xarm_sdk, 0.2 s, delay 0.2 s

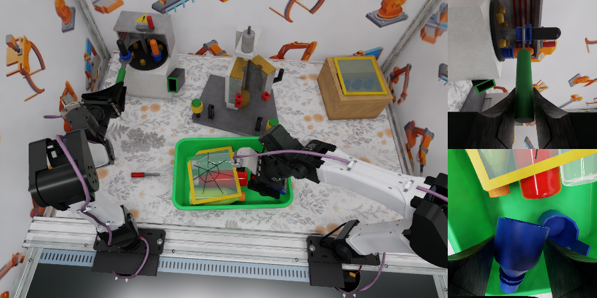R 168 -73 86, 7 48 -88, 99 -12 1, 59. L 414 374 201, 100 0 4, -4 0 100, 20. Camera -131 35 850, 47 1 -88, 5 -100 1
right.set_servo_cartesian([167.9, -73.0, 86.5, 179.2, -28.8, 83.7])
right.set_gripper_position(535)
left.set_servo_cartesian([414.0, 374.2, 200.5, 87.6, -0.1, 89.9])
left.set_gripper_position(178)

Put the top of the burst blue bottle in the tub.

right.set_servo_cartesian([166.2, -73.9, 69.1, 180.2, -27.7, 83.3])
right.set_gripper_position(363)
left.set_servo_cartesian([413.9, 374.2, 200.3, 87.7, -0.1, 89.9])
left.set_gripper_position(32)
